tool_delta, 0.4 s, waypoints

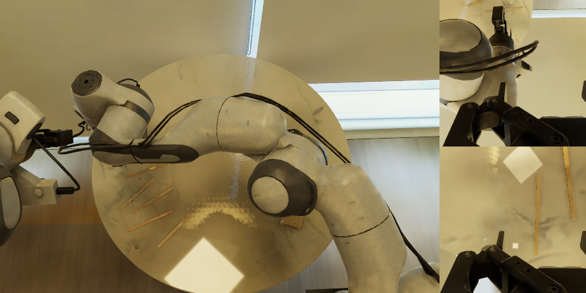R -285 1047 477, -1 100 0, 11 0 -99, 87. L -350 705 350, -2 85 52, -100 0 -5, 87. Camera 1117, 0 91 42, 100 0 0

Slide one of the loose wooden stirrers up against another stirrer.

R497496499500501499500
